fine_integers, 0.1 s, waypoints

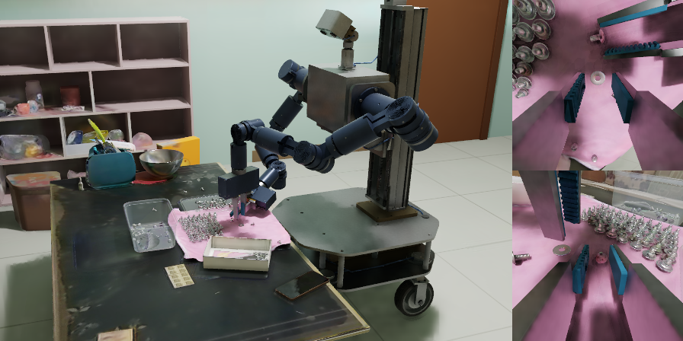R 407 -39 18, 78 53 -34, 59 -80 11, 22. L 406 5 41, 0 0 -100, -90 -43 0, 28. Camera 958 1674 848, -33 -88 -34, -94 35 0
40739,-3877,1789,-22157,-8355,-16200,2173,40596,464,4133,26518,-16835,-28,2832

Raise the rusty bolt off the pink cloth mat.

40708,-3901,1864,-22005,-8299,-16323,2248,40592,471,4139,26528,-16764,-65,2794
